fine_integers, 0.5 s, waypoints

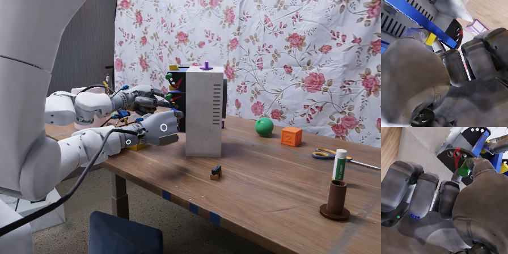R 445 21 134, 78 57 -24, -57 82 9, 13, tips -53 -157 226, -52 -176 226, -25 -142 131, -7 -151 124, 12 -154 121. L 527 88 150, 55 -73 -41, 80 61 -1, 9, tips -49 155 223, -50 172 224, -20 145 129, -1 149 123, 18 154 119. Camera -250 -674 394, 72 63 -28, 66 -75 0
44496,2090,13432,-4911,17808,5066,1292,-5313,-15712,22641,-5206,-17616,22604,-2547,-14232,13083,-703,-15060,12373,1232,-15436,12076,52739,8781,15033,9066,18354,-5910,894,-4911,15545,22283,-4985,17247,22361,-2032,14545,12903,-102,14869,12349,1801,15360,11873

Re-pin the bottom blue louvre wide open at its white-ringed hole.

44496,2090,13432,-4925,17788,5106,2825,-5638,-15111,22884,-5396,-18157,22804,-2549,-14237,13074,-702,-15057,12376,1232,-15436,12076,52751,8746,14966,9050,18355,-5930,2664,-5271,14826,22582,-5234,17956,22586,-2032,14545,12902,-103,14871,12347,1801,15360,11873
